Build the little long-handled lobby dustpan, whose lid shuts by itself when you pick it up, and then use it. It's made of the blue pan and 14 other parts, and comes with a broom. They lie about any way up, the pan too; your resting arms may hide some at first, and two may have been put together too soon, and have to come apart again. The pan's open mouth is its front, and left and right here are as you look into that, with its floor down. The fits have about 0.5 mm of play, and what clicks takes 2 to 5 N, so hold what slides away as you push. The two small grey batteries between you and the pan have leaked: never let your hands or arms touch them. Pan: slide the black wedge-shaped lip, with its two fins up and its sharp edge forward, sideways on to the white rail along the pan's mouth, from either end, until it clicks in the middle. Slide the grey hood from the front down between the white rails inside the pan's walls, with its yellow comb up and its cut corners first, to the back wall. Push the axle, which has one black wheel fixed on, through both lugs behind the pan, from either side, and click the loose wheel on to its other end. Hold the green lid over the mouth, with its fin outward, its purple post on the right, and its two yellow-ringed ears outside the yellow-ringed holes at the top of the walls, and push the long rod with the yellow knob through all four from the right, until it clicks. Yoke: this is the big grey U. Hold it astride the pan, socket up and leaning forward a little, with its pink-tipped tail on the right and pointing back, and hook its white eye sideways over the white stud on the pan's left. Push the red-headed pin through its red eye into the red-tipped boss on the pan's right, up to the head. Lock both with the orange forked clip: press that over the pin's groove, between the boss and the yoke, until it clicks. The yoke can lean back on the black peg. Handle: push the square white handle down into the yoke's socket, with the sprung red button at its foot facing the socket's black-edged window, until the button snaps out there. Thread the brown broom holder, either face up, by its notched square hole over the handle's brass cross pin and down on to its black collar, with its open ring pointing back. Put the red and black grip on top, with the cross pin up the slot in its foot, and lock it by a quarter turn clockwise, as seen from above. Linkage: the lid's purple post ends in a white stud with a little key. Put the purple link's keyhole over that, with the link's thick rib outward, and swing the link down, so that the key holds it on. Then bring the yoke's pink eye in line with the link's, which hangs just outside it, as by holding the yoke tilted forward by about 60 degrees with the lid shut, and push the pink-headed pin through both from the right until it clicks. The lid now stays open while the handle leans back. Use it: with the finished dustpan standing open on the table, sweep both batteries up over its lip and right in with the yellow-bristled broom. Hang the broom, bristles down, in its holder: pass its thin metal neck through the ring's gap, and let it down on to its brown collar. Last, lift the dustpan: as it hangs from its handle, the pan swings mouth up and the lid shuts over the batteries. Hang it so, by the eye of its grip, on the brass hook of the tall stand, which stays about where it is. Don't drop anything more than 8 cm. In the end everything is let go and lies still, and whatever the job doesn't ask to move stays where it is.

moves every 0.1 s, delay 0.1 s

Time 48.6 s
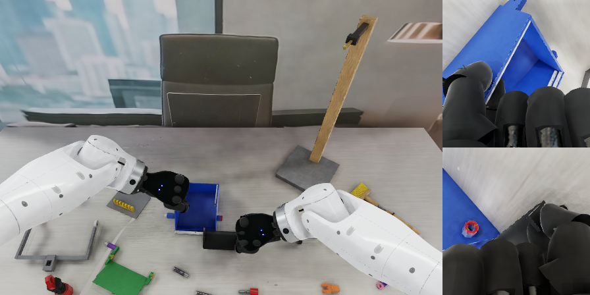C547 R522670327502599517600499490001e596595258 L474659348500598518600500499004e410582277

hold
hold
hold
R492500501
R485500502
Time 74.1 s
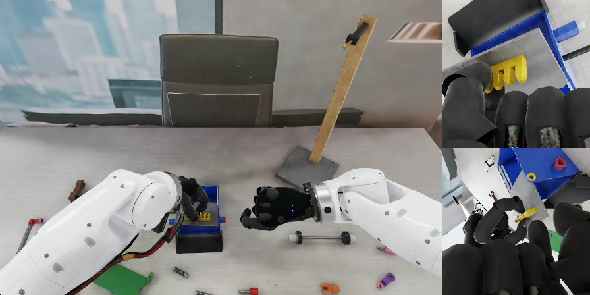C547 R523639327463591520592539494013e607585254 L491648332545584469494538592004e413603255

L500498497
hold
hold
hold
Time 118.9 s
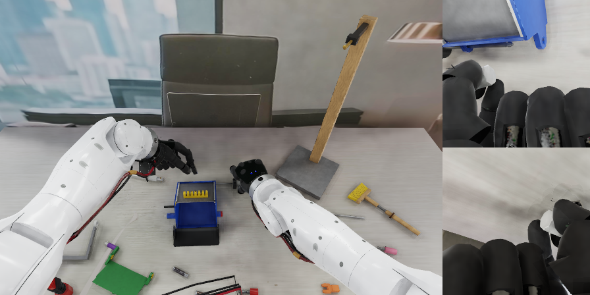C547 R518668371462591517496517402012e575602265 L481653373575558469487560579013e432591280

R493501500
R492501500
R492500500
R492500500
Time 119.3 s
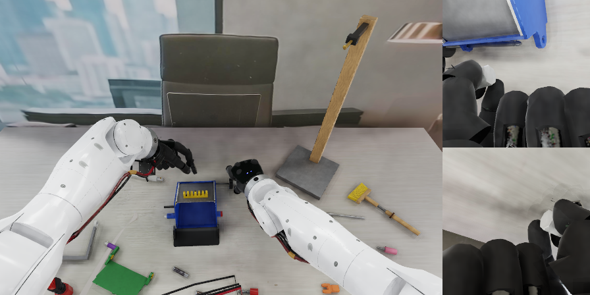C547 R515668371462591517496517402012e573603266 L481653373576558469487559579013e432591280

R493501500
R496500500
hold
hold
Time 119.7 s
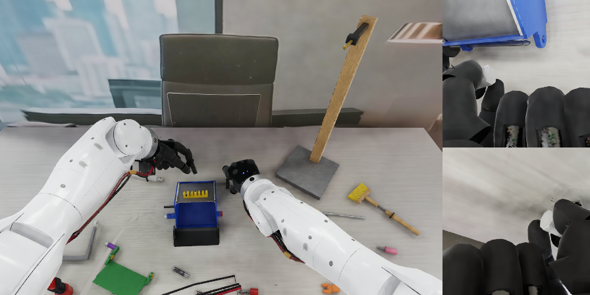C547 R513668371462591517496517402012e572603266 L481653373576558469487559579013e432591280

hold
R498501500500498499491
R495500501500497499491
R493500501
R492500501
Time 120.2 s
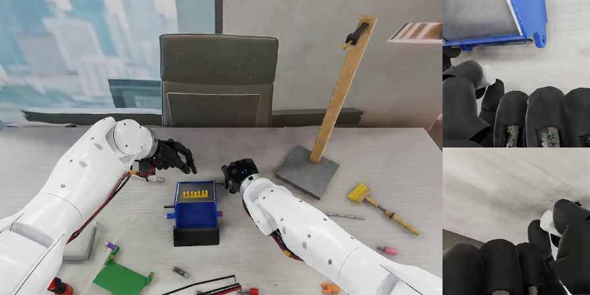C547 R512668372463591517499517402012e571602267 L481653373576558469487559579013e432591280

R492500500
R493500499
R493500499
R492500500
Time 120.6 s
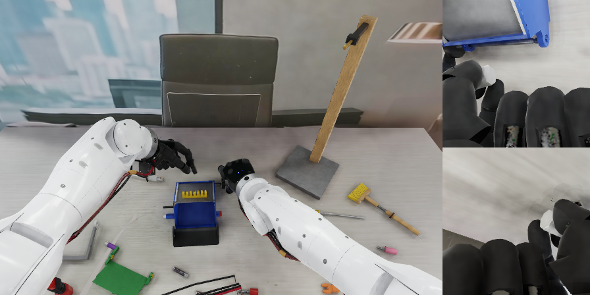C547 R509668372463591516499517402012e570602267 L481653373576558469487559579013e432591280

R494500500
R497500500
hold
hold
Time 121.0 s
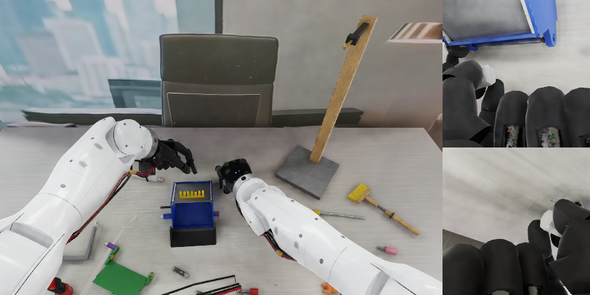C547 R507668371463591516499517401012e569603268 L481653373576558469487559579013e432591280

R499500500500499499491
R498500500500499497491
R496500500
R495500500
R495500500
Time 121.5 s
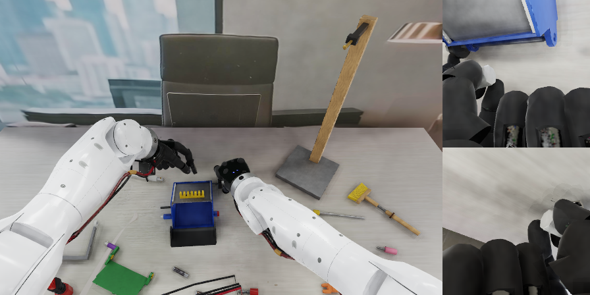C547 R506668372465592516500517402012e568602268 L481653373576558469487559579013e432591280

R496500500
R496500500
R496500500
R497500500
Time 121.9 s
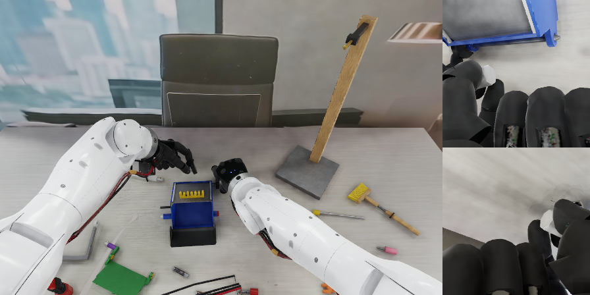C547 R505668372465592516500517402012e567602269 L481653373576558469487559579013e432591280

hold
hold
hold
L487502499507501503491
L473504498514502506491
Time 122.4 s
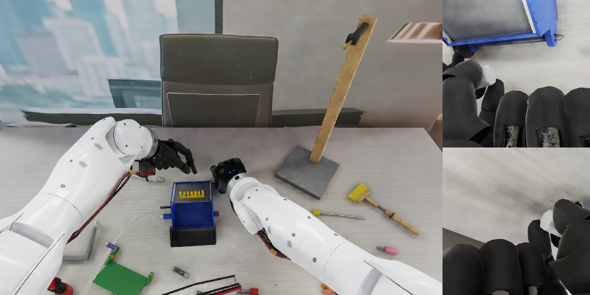C547 R504668372465592516500517401012e567602269 L481652374575559471487558581013e430592279

L465508494515502507491
L465510492514502507491
L469510493515502507491
L472511493515502507491
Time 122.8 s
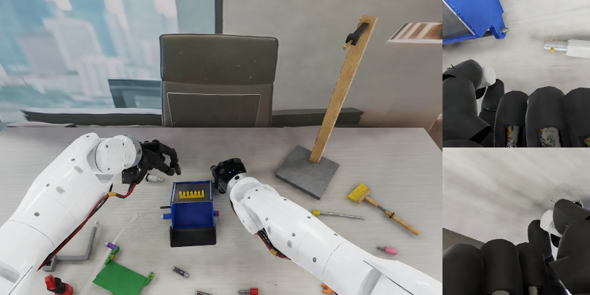C547 R504668372465592516500517401012e567602269 L468654373569571484484536592013e420597269

L479513492515503507491
L483514493515503507491
L489516492515503506491
L492517492514502506491
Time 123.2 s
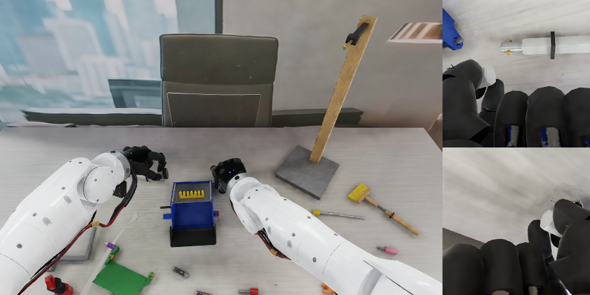C547 R504668372465592516500517401012e566602269 L459657372561580500485512598013e414600260

R499500500 L497518491513502506491
R497500500 L501516493511502506491
R497500500 L502514493508501504491
R497500499 L501509495504501502491
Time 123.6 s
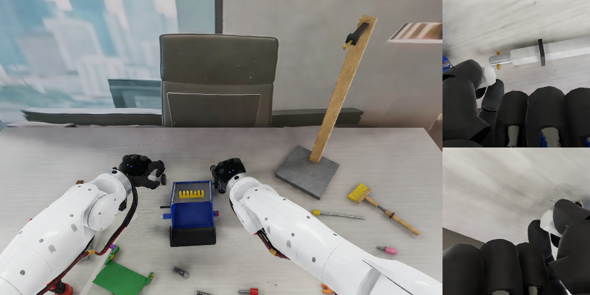C547 R504668372465592516500517402012e566602269 L458662371554583514487491599013e412602255

R497501499 L501509496504501502491
R497500500 L501508498506501503491
R497500500 L502511496506501503491
R497500500 L502511496506501503491
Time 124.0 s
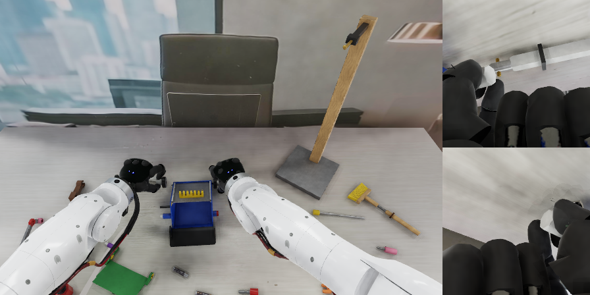C547 R503668372465592516500517402012e566602269 L458665370551583521489482598013e413603254

R497500499 L501509496504501502491
R498500499 L501505497
L500503498
L500502499
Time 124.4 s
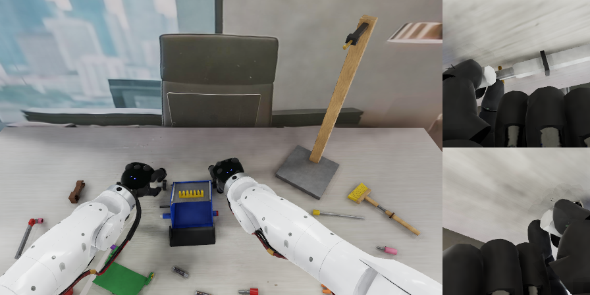C547 R503668372465592516500517402012e565602269 L459667369550583525490477597013e414604253

L501502499
L501501499
hold
hold
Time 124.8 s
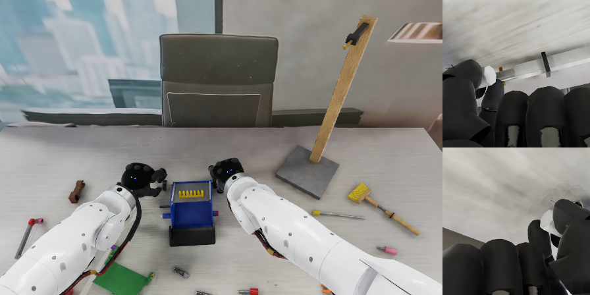C547 R503668372465592516500517402012e565602269 L459667369550583524490477597013e414604253

hold
L502501499
L504501500
L505501500
L506500500
L505501500
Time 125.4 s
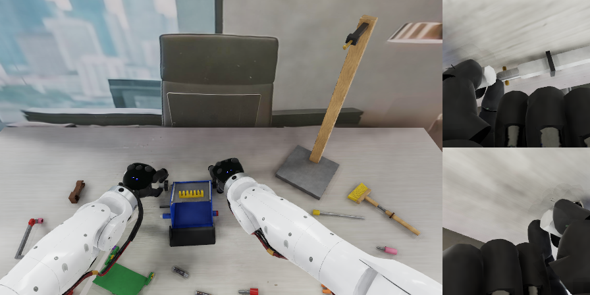C547 R503668372465592516500517402012e565602269 L460667369550583525490477597013e415605253

L506501500
L506501500
L505501500
L505501500
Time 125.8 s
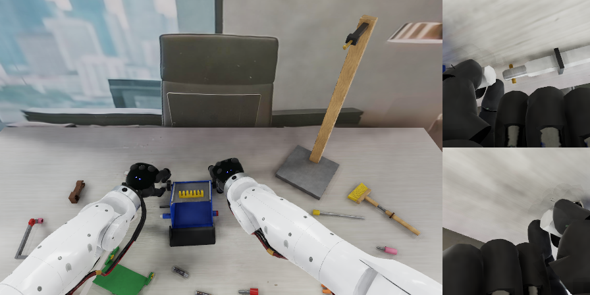C547 R502668372465592516500517402012e565602269 L462667369550583525490477597013e416605253

L506501500
L505501499
L504501499
L503501499
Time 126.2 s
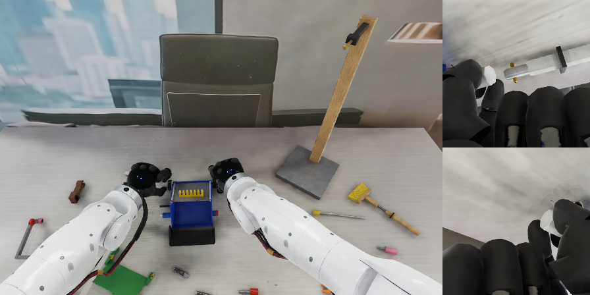C547 R503668372465592516500517402012e565602269 L463667370549583525490477597013e416605254

L503501499
L504501499
L504501499
L503500499
L503501499
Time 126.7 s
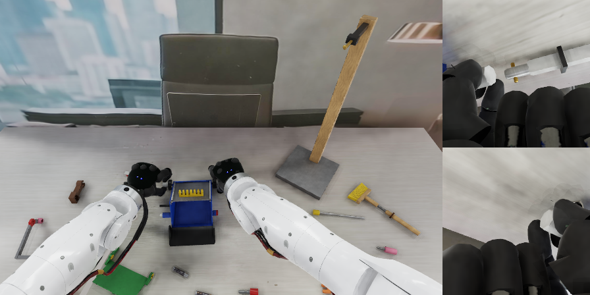C547 R503668372465592516500517402012e565602269 L463667370549583525490477597013e416605254

L503501499
L503500499
L502500499
L502501499
hold
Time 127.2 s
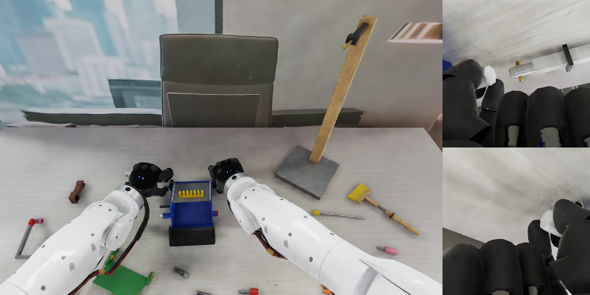C547 R502668372465592516500517402012e565602269 L464667370550583525490477597013e416605254

hold
R500500500 L500500500
R499500500 L502500500
R498500500 L504500500
R498500501 L506500500
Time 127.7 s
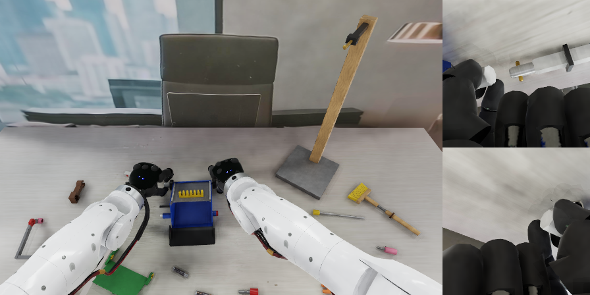C547 R502668372465592516500517402012e565602269 L464667370549583525490477597013e417605254

R498500500 L507500500
R498499500 L508500499
L505500499
L504500499
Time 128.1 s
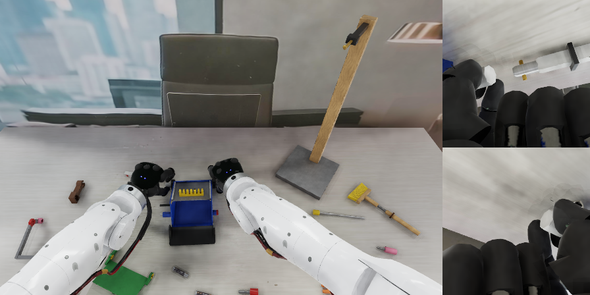C547 R502668372465592516500517402012e565602269 L465667370549584525490477597013e417605254

L504500499
L504500499
L504500499
L504500499
L503500499
L503500499
L503500499
L503500499
L503500499
L503500499
L503500499
L503500499
R500500500 L502500499
R501500500 L500500499
R503500500500500500514 L499500499500500500514
R504499500500500500509 L498500499500500500509
R503499501500500500516 L498500499500500500515
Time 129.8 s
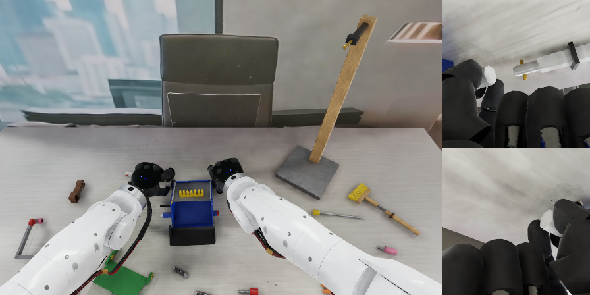C547 R502668372465592516501517402014e565602269 L465667370549584525490477597015e417605254

R505501501500501500511 L498500500500500500510
R504501501500501500506 L499500500500500500505
R503500501
R503500501
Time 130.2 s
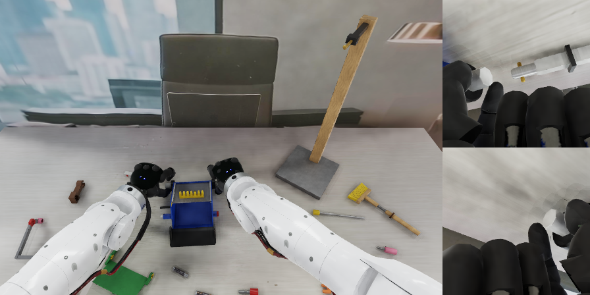C547 R502668372465592516501517401024e566602269 L464668370549584525490477597024e417605254

R503500501
R508498500 L496496498
R512495500 L492492497
R516494500 L486490498
